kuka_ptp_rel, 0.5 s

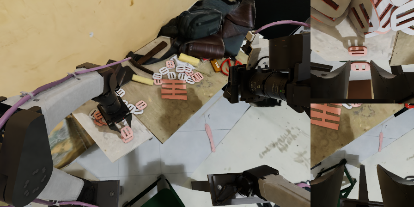R joints 12 63 63 -51 3 3, 267 -221 196, 63 7 -77, 13 -99 1, 61. L joints -19 97 62 -60 7 -49, 217 146 48, -12 -9 -99, 51 -86 2, 36. Camera 25 56 619, 44 -5 -89, -5 -100 3

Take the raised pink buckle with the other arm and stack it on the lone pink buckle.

R: PTP_REL {A1 0.39, A2 0.21, A3 0.16, A4 -0.19, A5 0.14, A6 -0.02}
R: GRIP(61.2)
L: PTP_REL {A1 0.51, A2 1.32, A3 -2.24, A4 3.53, A5 0.84, A6 0.59}
L: GRIP(0.0)
